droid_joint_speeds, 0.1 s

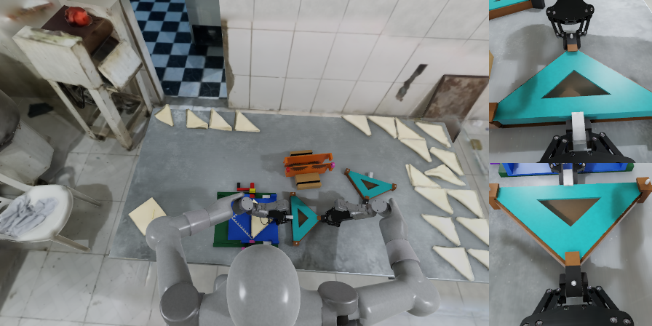R joints 35 71 -52 -68 37 -17 80, 371 -340 33, 3 75 -66, 100 -4 0, 18. L joints -67 19 99 -80 -57 8 -27, 379 -166 36, -4 -85 -53, -100 4 0, 15. Camera 14 45 1227, 49 -1 -87, -1 -100 0

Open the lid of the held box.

[0.00, 0.00, 0.00, 0.00, 0.01, 0.00, 0.00, 0.95, -0.02, 0.11, 0.01, -0.05, 0.01, -0.04, -0.05, 1.00]
